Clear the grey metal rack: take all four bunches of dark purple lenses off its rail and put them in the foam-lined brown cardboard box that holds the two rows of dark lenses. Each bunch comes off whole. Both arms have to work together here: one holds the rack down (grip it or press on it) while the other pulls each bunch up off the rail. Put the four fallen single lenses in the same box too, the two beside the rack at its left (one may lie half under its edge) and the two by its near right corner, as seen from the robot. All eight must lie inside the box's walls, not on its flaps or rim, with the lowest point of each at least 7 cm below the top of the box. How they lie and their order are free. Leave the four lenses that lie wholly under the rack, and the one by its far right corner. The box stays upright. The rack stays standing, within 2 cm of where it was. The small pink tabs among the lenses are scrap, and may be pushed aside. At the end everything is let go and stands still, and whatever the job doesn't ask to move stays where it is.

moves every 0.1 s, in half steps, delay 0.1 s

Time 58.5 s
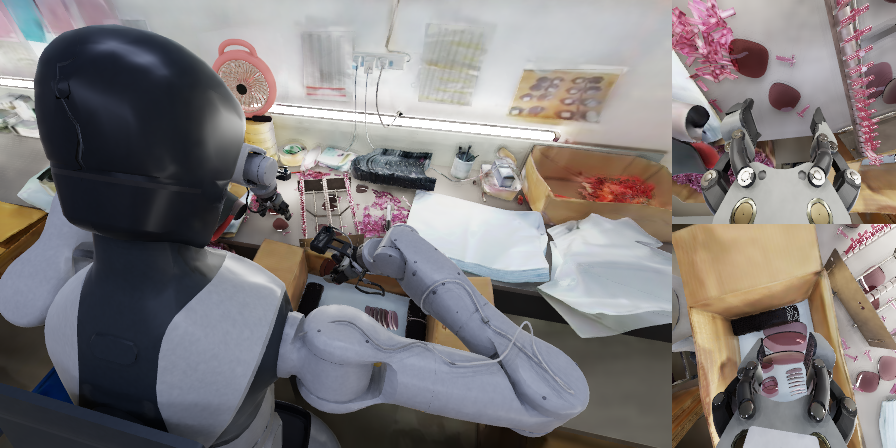C545 R495675371441575530543498590057e570621284 L451685440509596526594501465073e397576382

R498556443496488499490
R498562449494488500490
R498564455496490501490
R498568458496492501490
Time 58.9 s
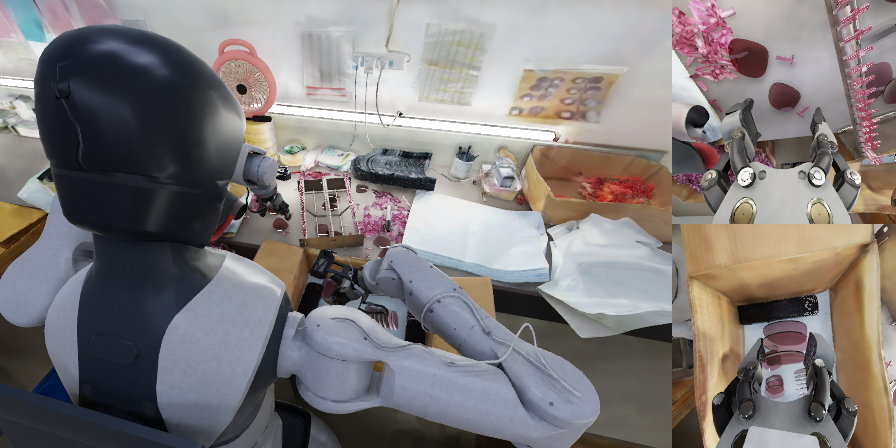C545 R495686362439576525535497593057e570619280 L451685440509596526594501465073e397576382

R499572462494492500490
R498572463494492500490
R496572465496492501490
R496572465496492501490
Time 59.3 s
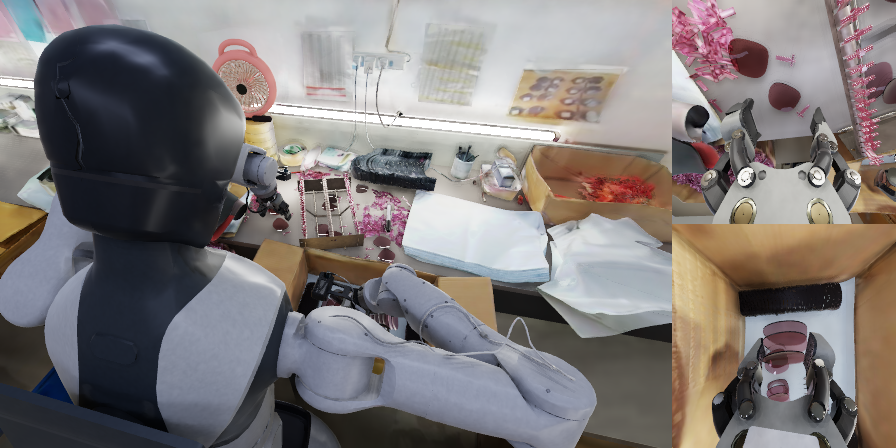C545 R495700356439576521530498595057e570620280 L451685440509596526594501465073e397576382

R496566467494494500490
R495544477
R496536484499496501490
R497538489
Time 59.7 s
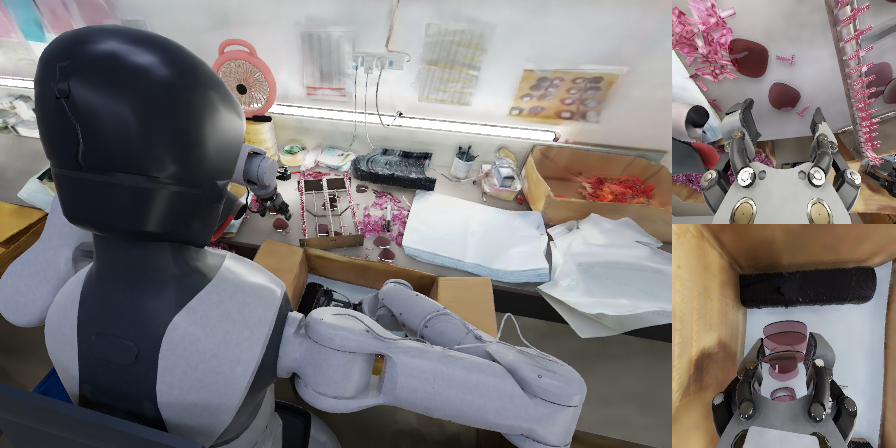C545 R495710352438577518526499596057e570622282 L451685440509596526594501465073e397576382

R497538486
R496530487
R497518491497498500490
R497516494
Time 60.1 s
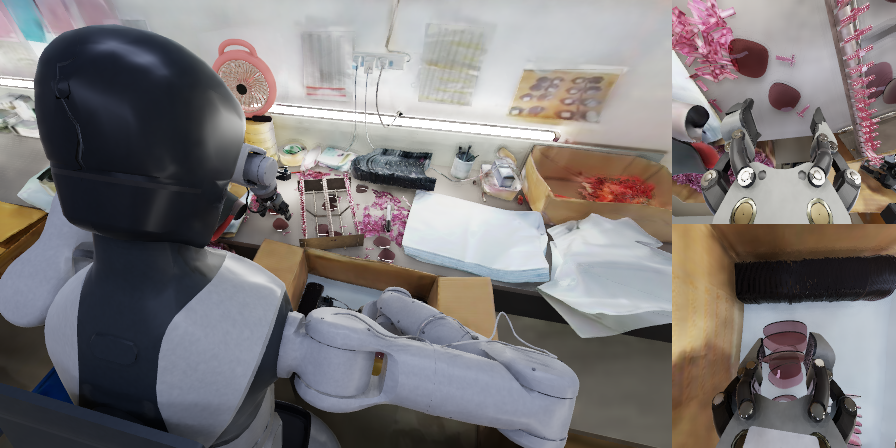C545 R494715351438576517526499597057e570624284 L451685440509596526594501465073e397576382

R502520493
R500520494
R499516496
R499514496
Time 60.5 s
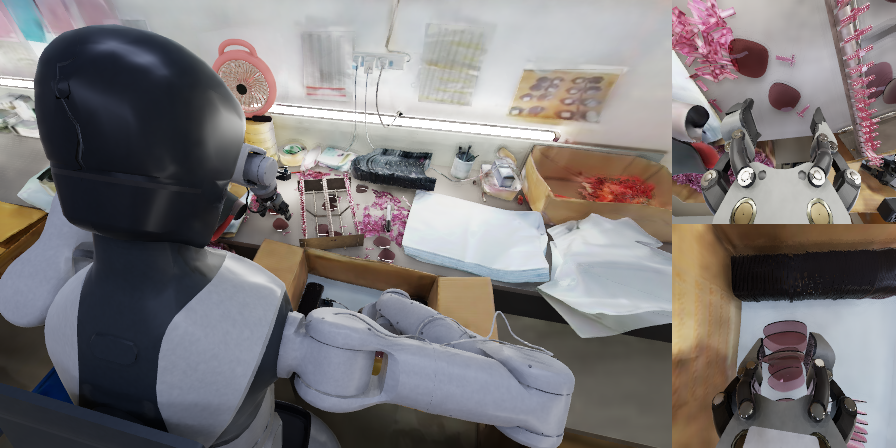C545 R495718351438577517525499597056e570626285 L451685440509596526594501465073e397576382

R499514496
R497514497
R497510494
R499508493497500500518
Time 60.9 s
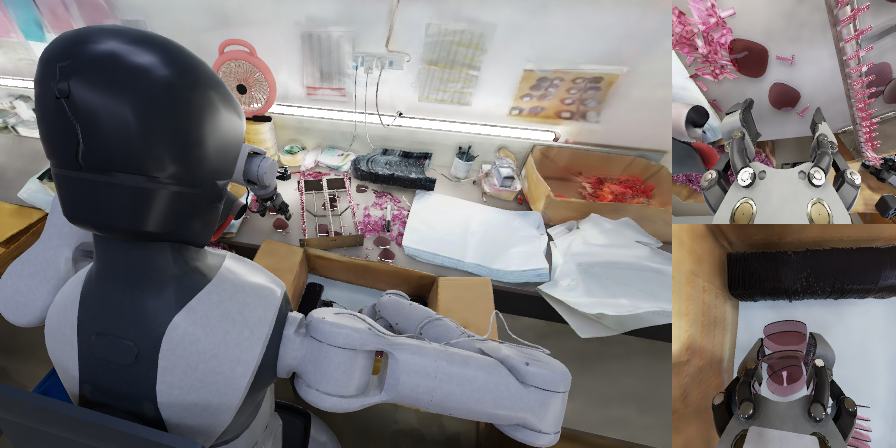C545 R495719351438577517525499597056e570626286 L451685440509596526594501465073e397576382

R502506493497500500518
R502506493497500500516
R500504494
R499504496
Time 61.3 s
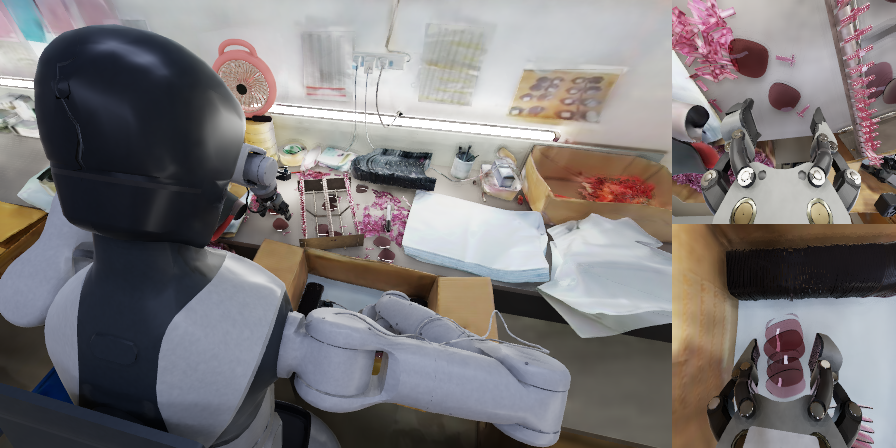C545 R495720351438577517525500597073e570627286 L451685440509596526594501465073e397576382

R499502496
R497502494
R499502496
R499502496
R499502496
R499502496
R499502496
R499502496
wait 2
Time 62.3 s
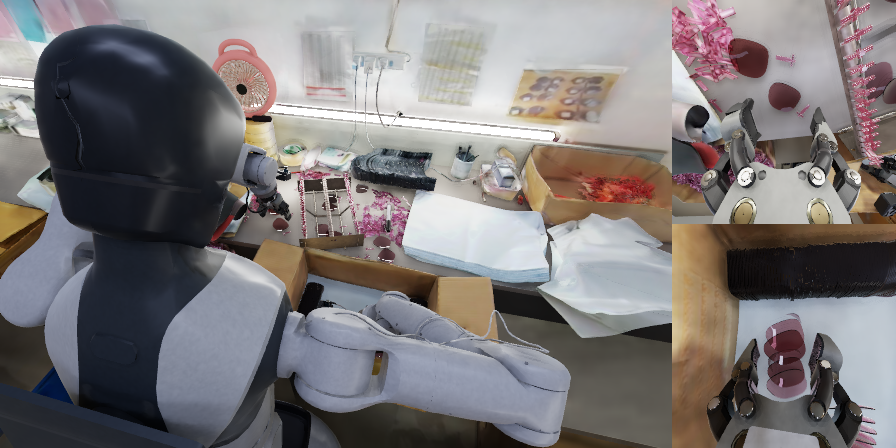C545 R495720351438577516525500597073e570626285 L451685440509596526594501465073e397577383

hold
R500478497 L500522503500492500500
R499454499 L500544506500484500500
R506434509 L501558504500482500500
R508428514 L503558506500482500500
R517428523503506497500 L504542501499490499500
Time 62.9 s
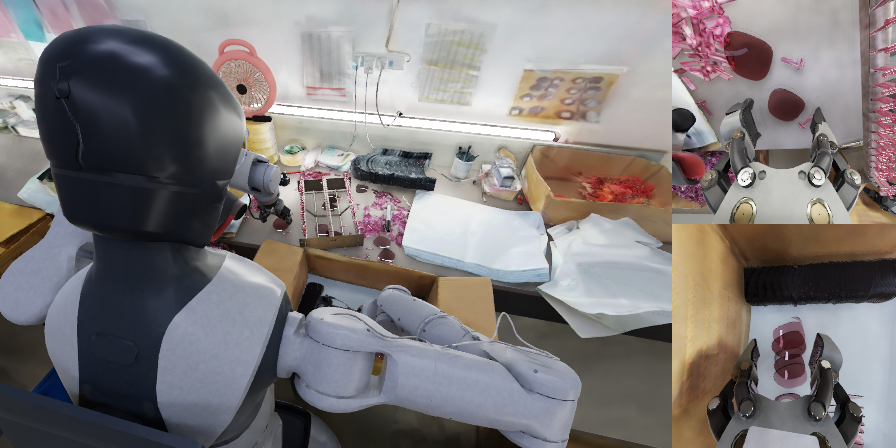C545 R494711350437577515525502597073e570623283 L450693441505596527597502475073e399581385

R522430531501510496500 L504528499
R524442530501510496500 L504516501
R524442533501508496500 L503510500
R525436534500510497500 L500508497
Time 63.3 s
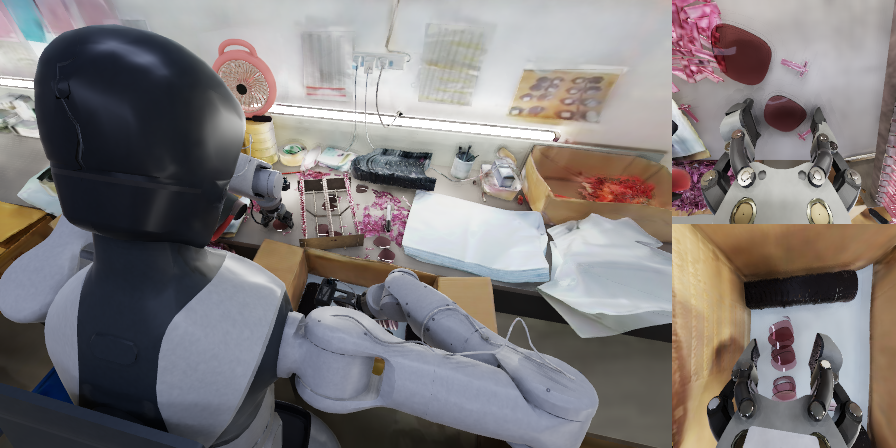C545 R498697354440578517532504595073e569618278 L451698442505596528598501478074e400585386

R524438536501510496500 L499508496
R529444539500514494500 L499508496499500501460
R532444544499518493500 L499508496499500501460
R528460537500514494500 L500510492497502500460
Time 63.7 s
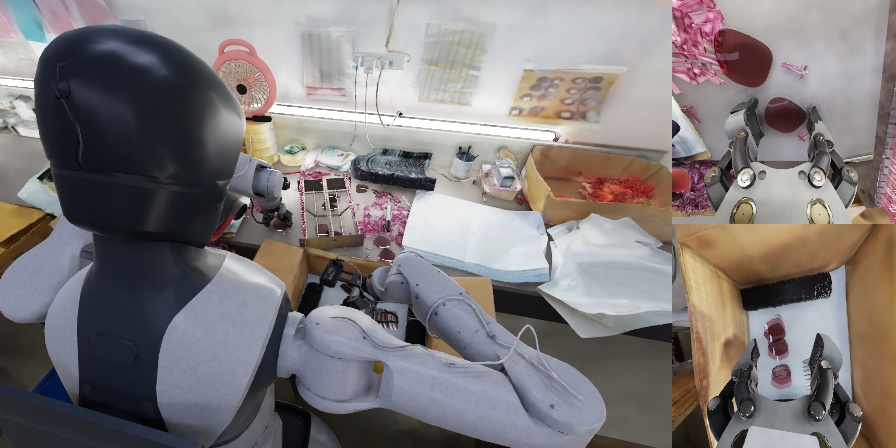C545 R504686361444580521542505591073e569617278 L451697443505596528598501478054e400585386

R526464539501516496500 L499512490497500500460
R532464544497522494500 L499510490497500500460
R540464556496526493500 L499492490497500500460
R540466559496528493500 L497472489
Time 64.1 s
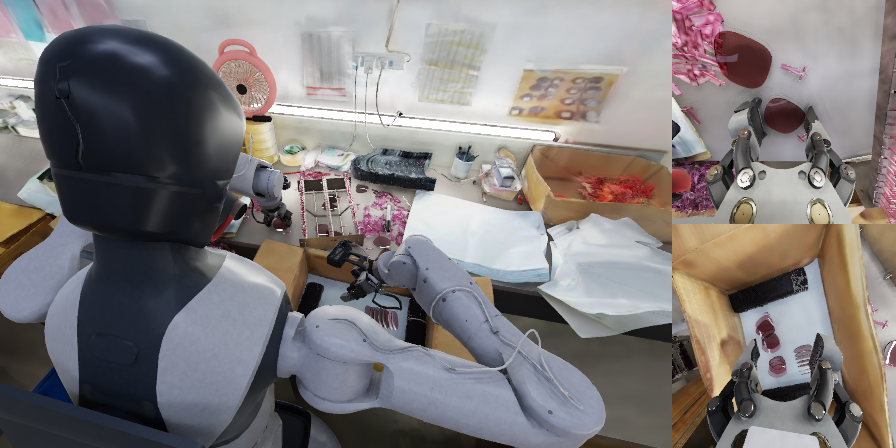C545 R509681367450583525553506585073e569618279 L451697443505596528598501478054e400585386

R542470560494532491500 L499446490
R540474561494532491500 L499428496
R540478561494532491500 L500436494e476464487
R540482561493534493500 L499450496e477474491
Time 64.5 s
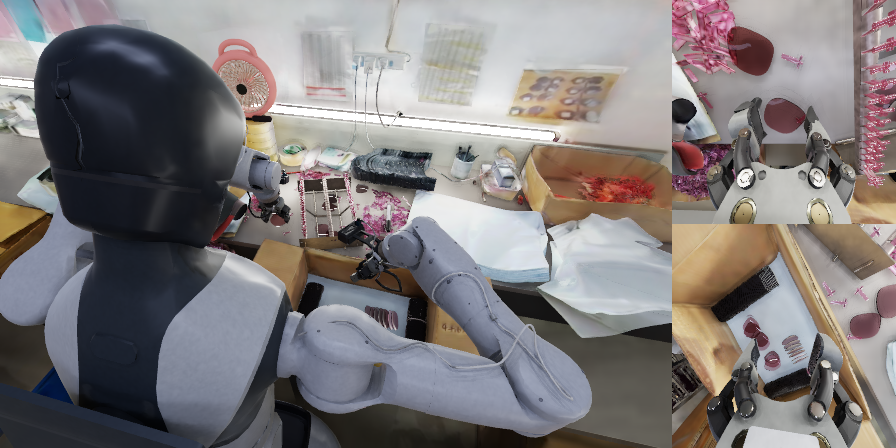C545 R519677379464588531574507567073e571622287 L450686440504596527597502478054e398578383

R539484563493534493500 L501474496
R539486563494534491500 L500488500
R539486563494534491500
R539486560493534493500
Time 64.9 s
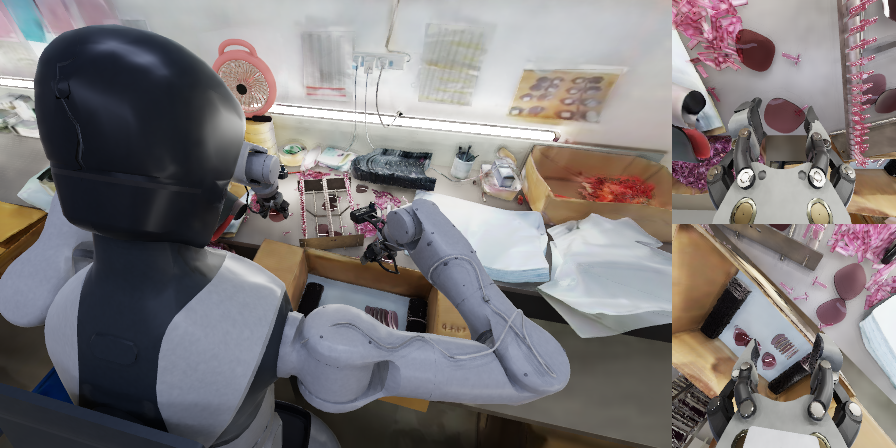C545 R527675389476592532587506549073e571626297 L450683439505596527597501478054e396576382

R539488563493534493500
R536492560493534493500
R519496537496520496500
R515506530497514497500
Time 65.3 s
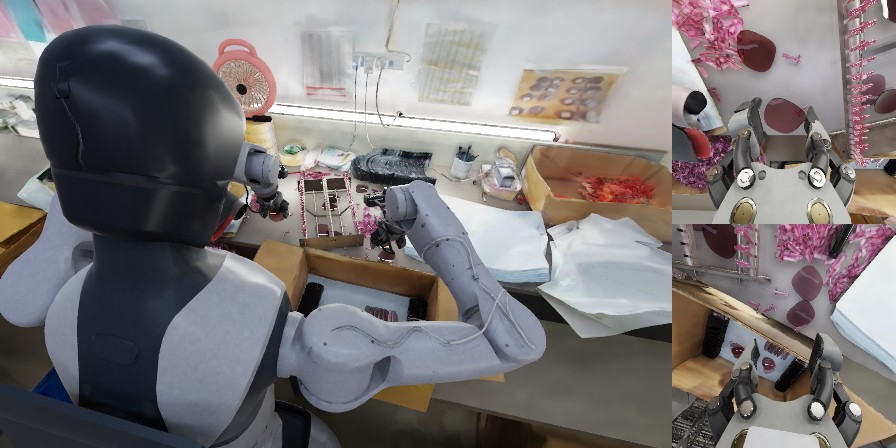C545 R535674401489595531597503525073e569629309 L450683440505596527598501478054e396576382

R521512530496518496500
R518514527496518496500e495486530
R511510520497512497500e498480521
R513508516497508497500
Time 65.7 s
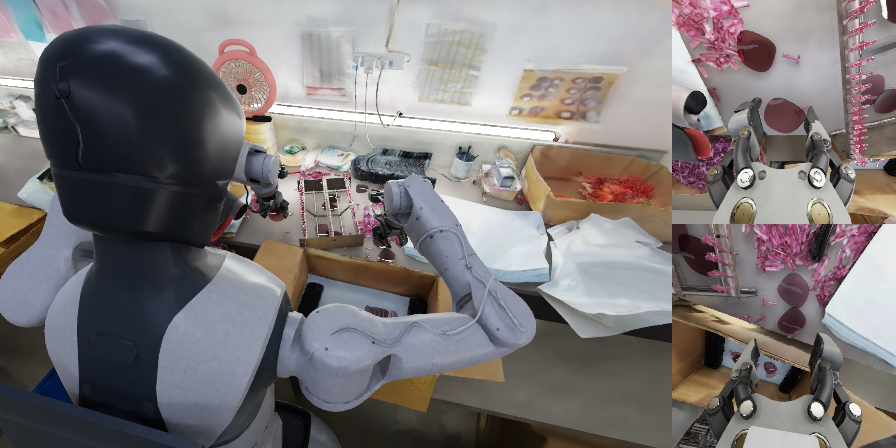C545 R538677405495596529599501515073e568628314 L450683440505596527598501478054e396576382

R508508514499506499500
R507510510500506497500
R506510509
R504510507500504500500e501482504
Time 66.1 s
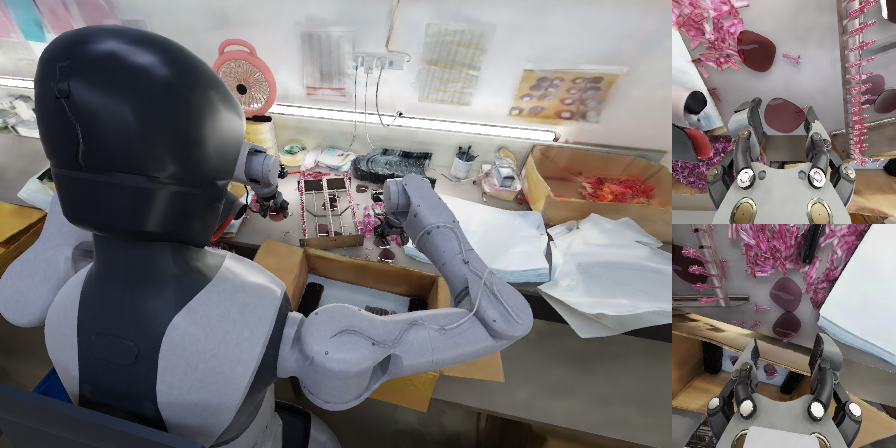C545 R540679407498596528599499511073e568627316 L450683440505596527598501478054e396576382

R504510507e501478504
R511504506500506497500
R510504507500506497500
R503504506
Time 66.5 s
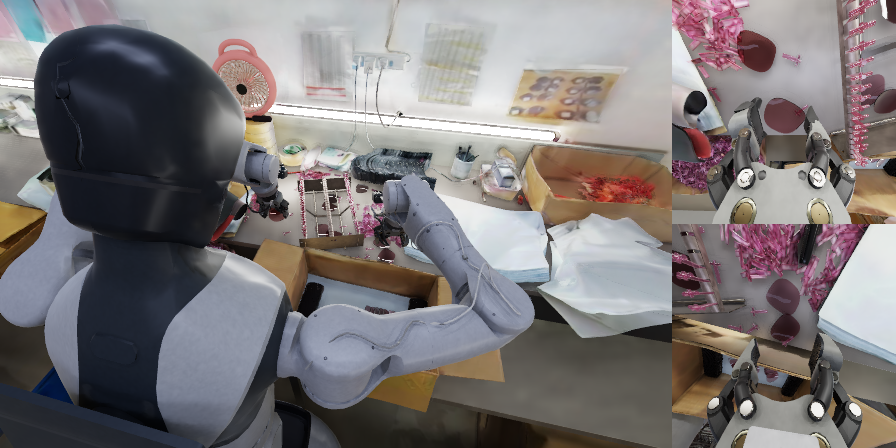C545 R541681408499596527600499508073e568625317 L450683440505596527598501478054e396576382

R501500504
hold
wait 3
R500518500 L509488489500510500490
R500538497 L516474479500520500490
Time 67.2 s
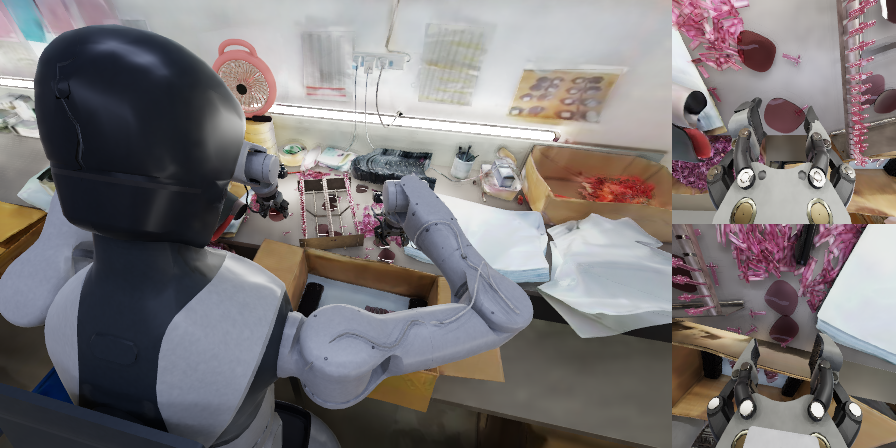C545 R541682409499596528600498507073e568626317 L451682439506596527597501475054e396574381

R499554490 L526462466500532500490
R499558490 L529458458500538500490
R499554490 L533466451500538500490
R500548489 L536478448500538500490
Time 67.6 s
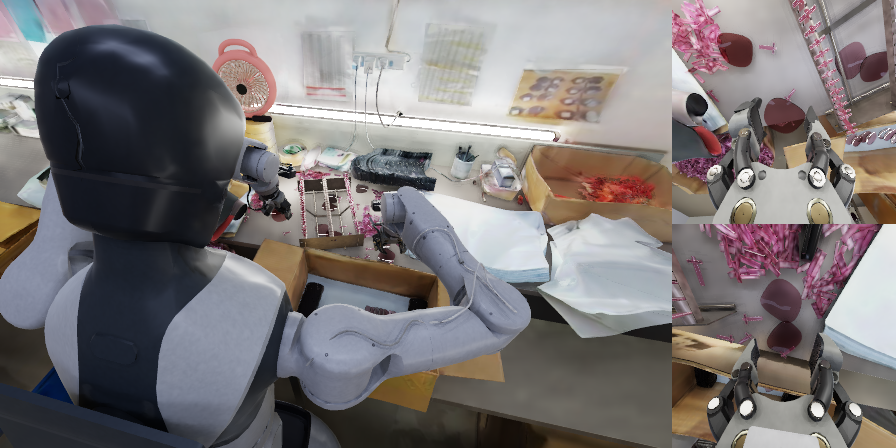C545 R541692408499596528600498508073e568628317 L456675431512596524588501452054e395569378

R502536490 L538492444500538500490
R502530490e501496496 L539500440500538500490
R502516493e503492497 L540506438500540500490
R503508494 L542506437500540500490
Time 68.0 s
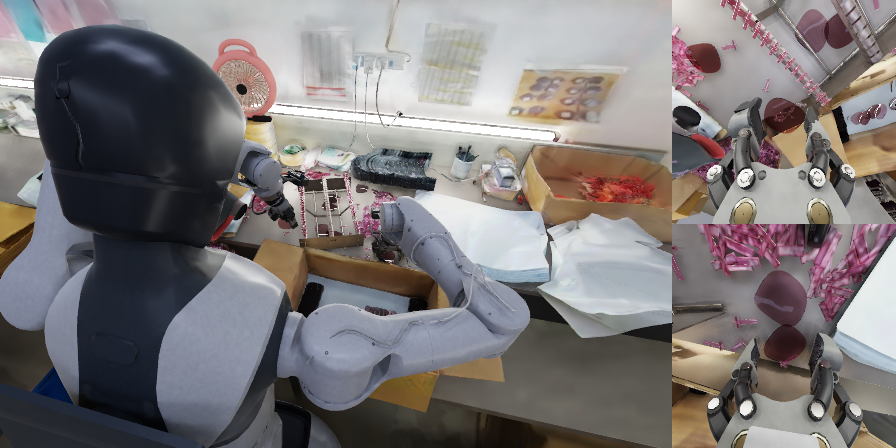C545 R541697407499596529600499508073e568628316 L464674419519596520571501429054e396566375

R502508493497500500460 L542508437500538500490e510502499
R502508493497500500460 L542508437500538500490e510504502
R504510493497500500460 L543510436499538499490
R504510493497502500460 L540510435499538501490
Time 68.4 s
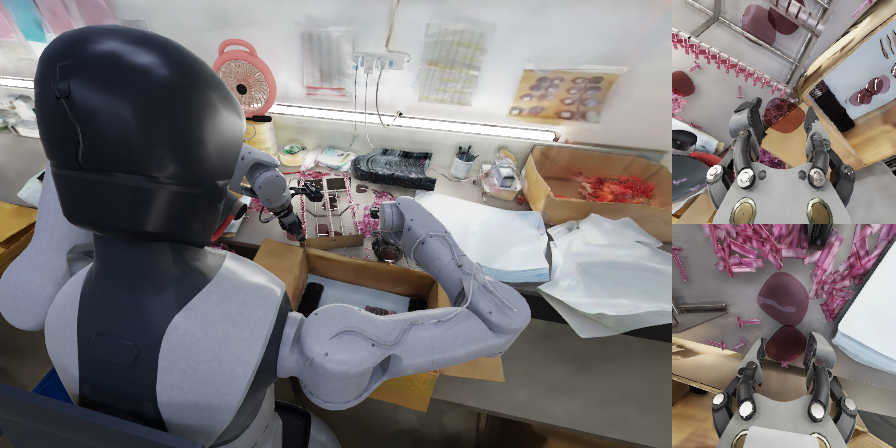C545 R540696407498596529600499508057e568628316 L472675407524596514549501413054e399566374

R504488499497502500460 L540512438499538501490
R504466507497502500460 L540516438500538500490
R501440510 L539520445499534499490
R500422508 L536522448497530500490
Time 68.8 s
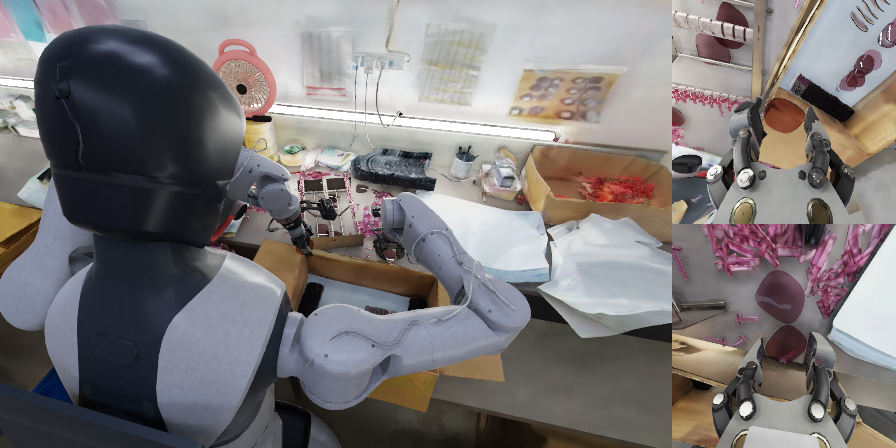C545 R541691407499596526600499507057e568626317 L480678395526596507524500403054e404567373

R500436506 L527518465500520500490
R501446504 L532524464500522500490
R499452499e501470499 L536532457500528500490e527532513
R499466501e501470499 L540544452499528499490e529544519
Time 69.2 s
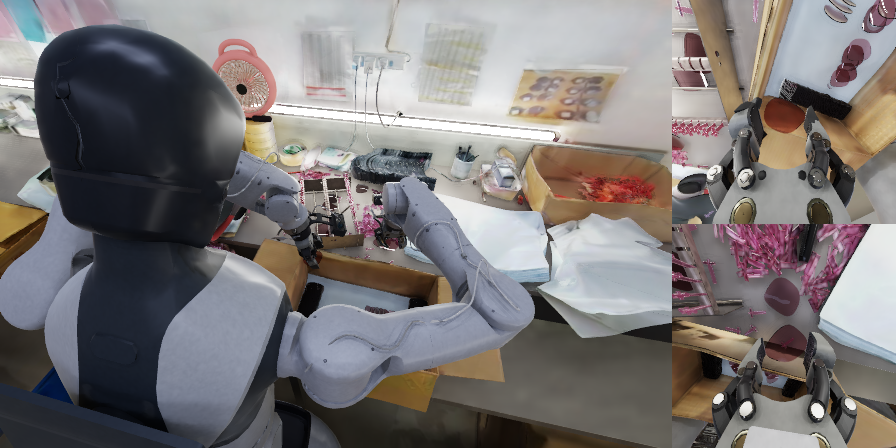C545 R541681408498596527600500507057e568623317 L486681389527596503510501400054e409570373

R504486501 L539550454497524500490
L537556461497522500490
L537558467499520499490
L531564475500514500490e528568523
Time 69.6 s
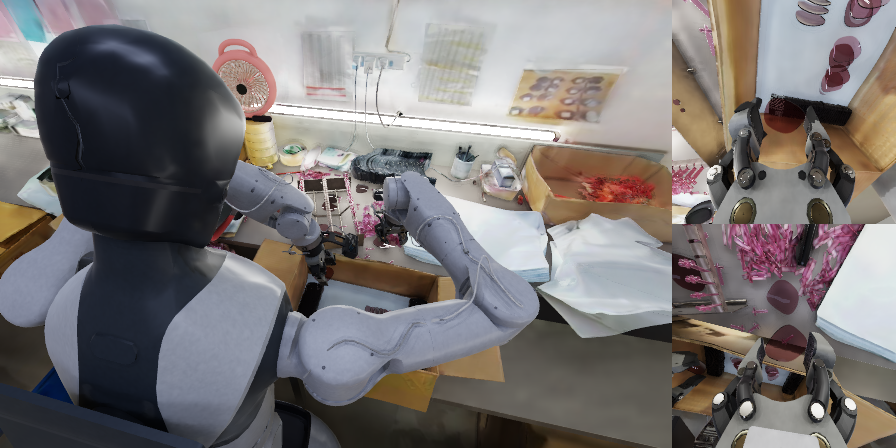C545 R541678408499596527600499507057e568620317 L494692380528596498491500400054e416580376

L530568476499512501490e522578526
Re500484500 L531568472494512500490
Re500480500 L531568475497512500490
L527570479500510500490
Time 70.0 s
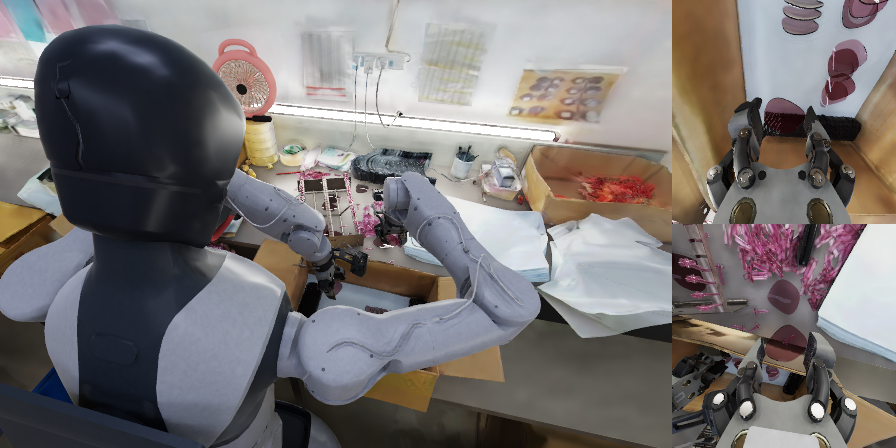C545 R541679408498596527600500507057e568619317 L500703377527596496483500401054e421592379

L526566481499510501490e517580509
L516544485499508501490e501566516
L514536483
L511534492499502499490
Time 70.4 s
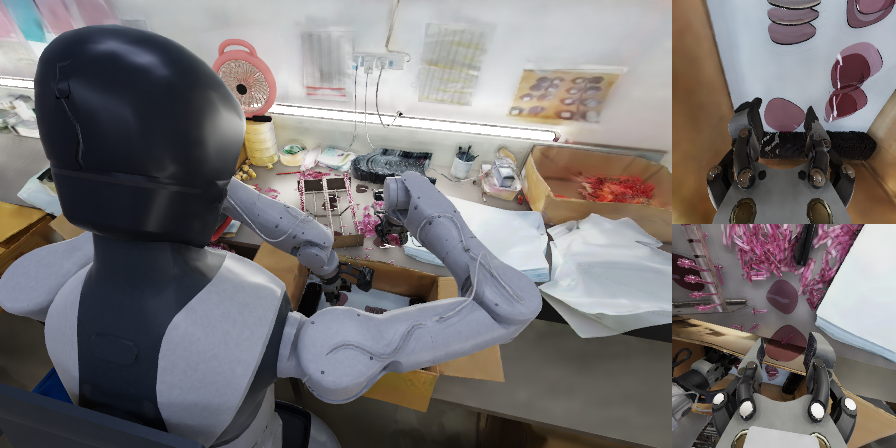C545 R541678408499596527600499507057e568617317 L504715374527596494477500403054e425604379

L509536492
Re500484500 L507532493
Re500482500 L504518493e500526503
L501516496e496524504
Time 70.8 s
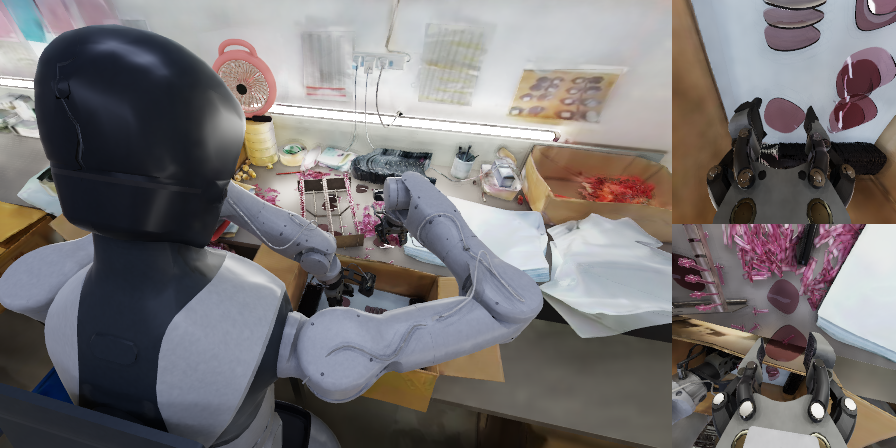C545 R541679408499596527600500507057e568616317 L505720373526596494476501403054e427609379

L501514496
L500516497
L500514497
L500514497
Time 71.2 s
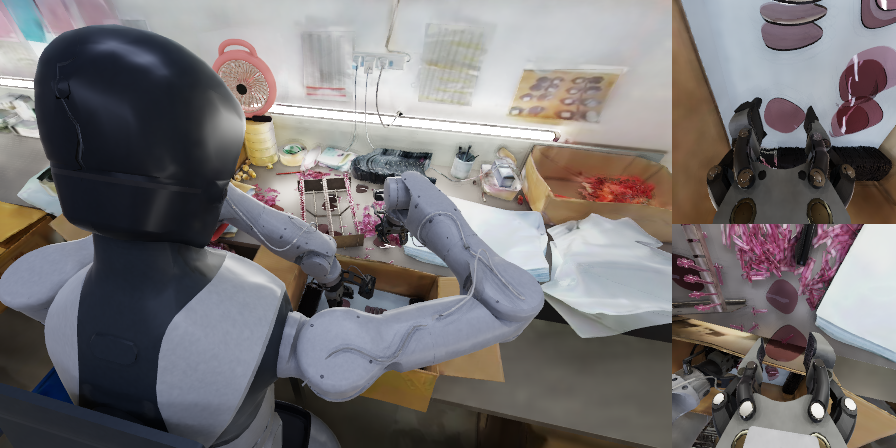C545 R541678408499596527600499507057e568615317 L505722373527596494476500403054e426612379

L501514496
Re499486501 L501514496
Re499484501 L501510496500502500520
L500504497500502500520
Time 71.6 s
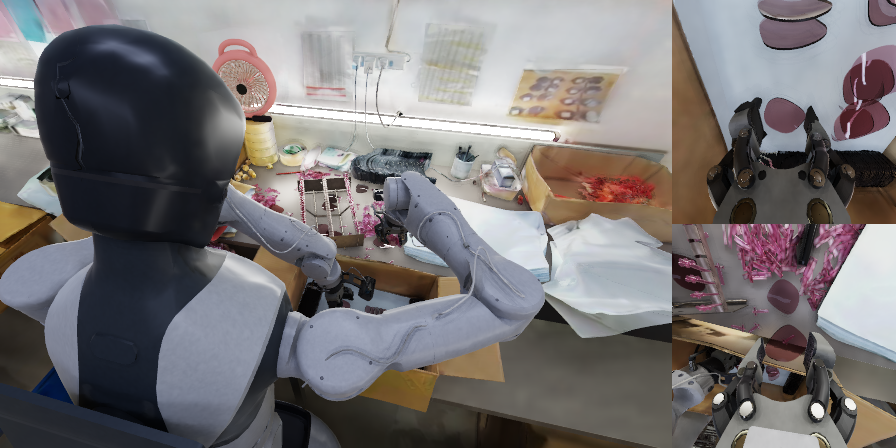C545 R541679408499596527600500507057e568614317 L505725373526596494476500403055e427614379

L500502497499502499517
L501502496
hold
hold
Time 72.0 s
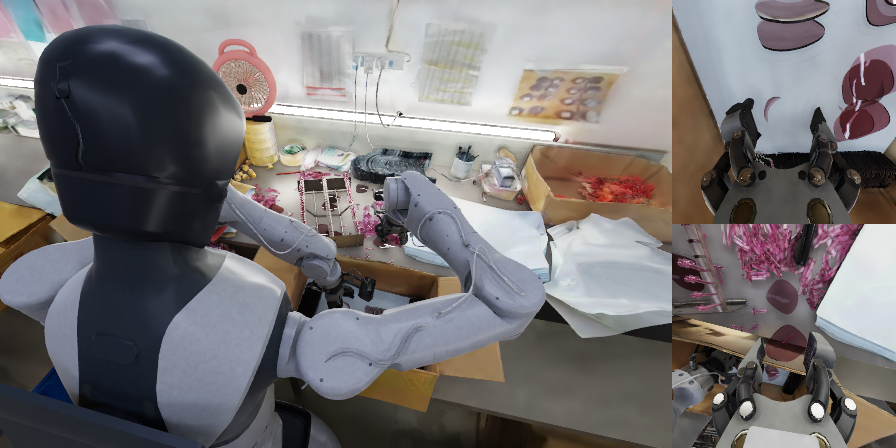C545 R541678408499596527600499507057e568613317 L506725373527596493475500403072e427613379

hold
L499478499
L500454500
L500434503
L497430503500496500500
L490428504503490500500
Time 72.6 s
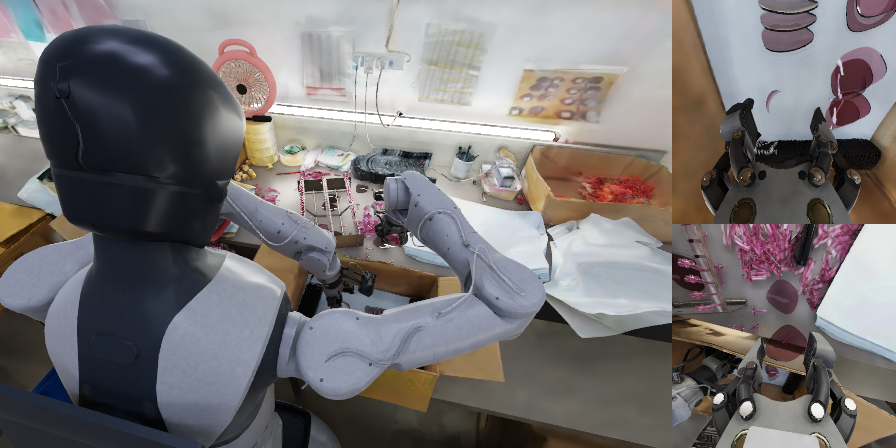C545 R541678408499596527600499507057e568613317 L505716373527596493476500403072e424607380

L484426507503486500500
L484438504501488499500e460468519
Re499486501 L483438505501486499500e456474521
Re499484501 L479434501500482497500
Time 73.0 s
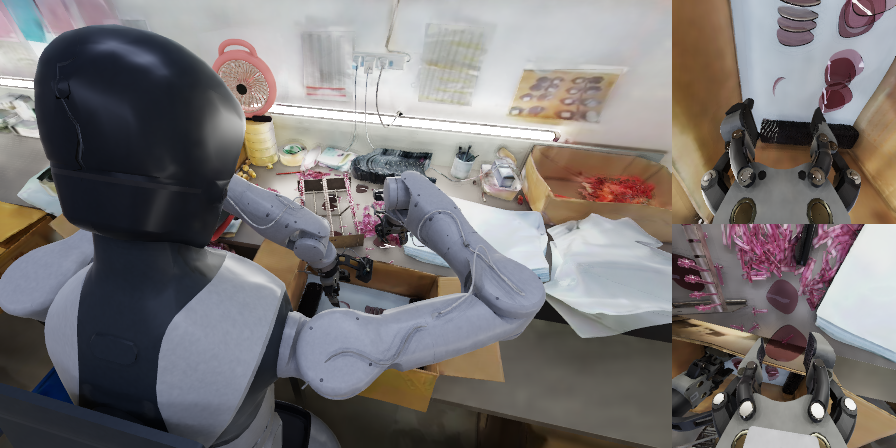C545 R541679408498596527600500507057e568613317 L501701374527596498487502401072e417597383

L480434503500484497500
L476438512501480499500
L471438522504474499500
L476448518501478499500
